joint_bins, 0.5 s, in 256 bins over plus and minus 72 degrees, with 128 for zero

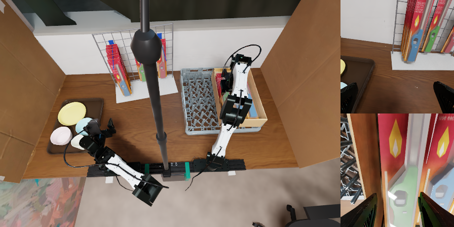R joints -17 118 121 -91 0 -17, 375 -369 203, 3 -1 -100, -1 -100 1, 49. L joints 53 20 8 -1 50 2, 223 337 200, 99 6 -13, 7 -99 12, 91. Camera -186 -19 976, 49 -1 -87, -4 -100 -1

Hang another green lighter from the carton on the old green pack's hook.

125 127 125 126 127 128 153 128 128 128 128 128 128 255
